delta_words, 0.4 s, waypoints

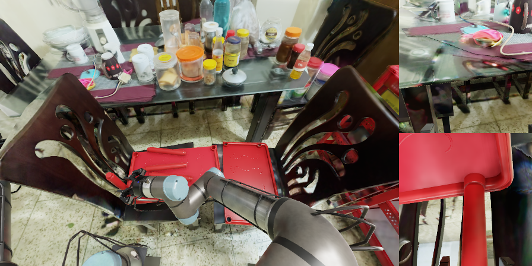R -340 676 241, -83 51 22, -24 3 -97, 50. L -703 472 356, 5 52 85, 100 2 -7, 87. Camera 909, -3 80 60, 100 3 0

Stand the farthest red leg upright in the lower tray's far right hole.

R right 71 up 4 away 41 tipnear 5 tipright 19 open 1
